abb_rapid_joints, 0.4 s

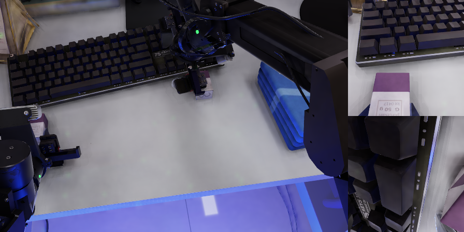R joints 14 138 118 -39 -9 97, 564 -134 31, 43 27 -86, -89 -7 -46, 76. L joints -26 121 47 50 -20 -8, 466 140 14, 90 -7 -43, -8 -100 -1, 32. Camera 70 -27 611, 53 -12 -84, -23 -97 0
T_ROB_R: MoveAbsJ [14.0,138.3,117.9,-38.8,-9.4,97.5], vmax, fine, tool0;
T_ROB_R: g_MoveTo 76.0;
T_ROB_L: MoveAbsJ [-25.8,121.0,46.9,49.6,-19.8,-8.1], vmax, fine, tool0;
T_ROB_L: g_MoveTo 32.0;

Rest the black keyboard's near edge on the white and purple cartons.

T_ROB_R: MoveAbsJ [13.9,139.0,116.7,-36.9,-9.1,97.9], vmax, fine, tool0;
T_ROB_R: g_MoveTo 35.6;
T_ROB_L: g_MoveTo 30.4;
